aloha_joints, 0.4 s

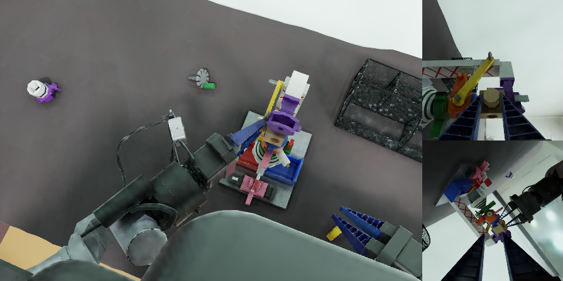R joints 7 -36 0 -94 -119 67 25, 300 -150 162, 33 91 -26, -71 42 56, 30. L joints 9 21 -32 -111 48 -8 40, 393 35 202, 90 -44 0, 0 0 100, 31. Camera 114 21 892, 30 12 -95, 36 -93 0
[0.160, 0.373, -0.558, -1.932, 0.845, -0.138, 0.699, 0.30, 0.117, -0.635, 0.003, -1.634, -2.074, 1.168, 0.443, 0.29]

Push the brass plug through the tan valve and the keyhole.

[0.245, 0.418, -0.556, -2.012, 0.847, -0.130, 0.697, 0.29, -0.057, -0.812, 0.306, -1.902, -1.705, 1.152, 1.053, 0.24]
